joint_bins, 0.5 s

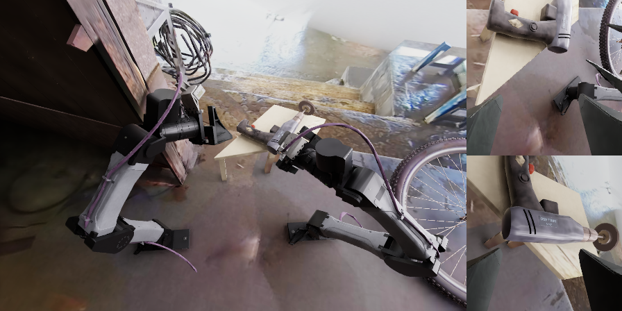R joints 47 47 70 -46 17 -31, 216 -179 352, 82 44 -37, 57 -59 57, 83. L joints -37 80 106 -56 18 -30, 239 47 406, 48 -74 -47, -48 -67 56, 83. Camera -126 15 929, 48 -1 -88, -6 -100 -2

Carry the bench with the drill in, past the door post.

178 117 75 200 161 78 229 126 195 156 198 121 76 241
